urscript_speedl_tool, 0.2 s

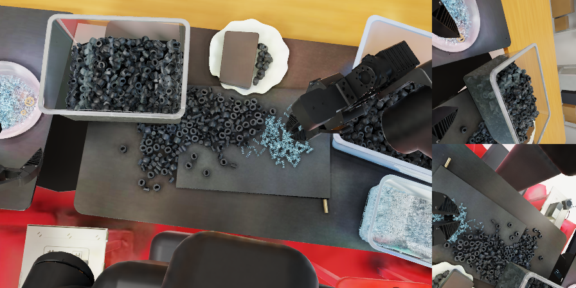R 153 817 166, -39 90 -22, -49 0 87, 8. L -388 882 168, 41 56 72, 86 2 -50, 94. Camera 1007, 0 99 17, 100 0 0

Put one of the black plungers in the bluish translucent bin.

speedl(in_tool([-0.110, -0.030, -0.071, -0.06, 0.00, 0.12]), a=5) # right
rq_move(251) # right
speedl(in_tool([0.000, 0.000, 0.000, 0.00, 0.00, 0.00]), a=5) # left
rq_move(0) # left
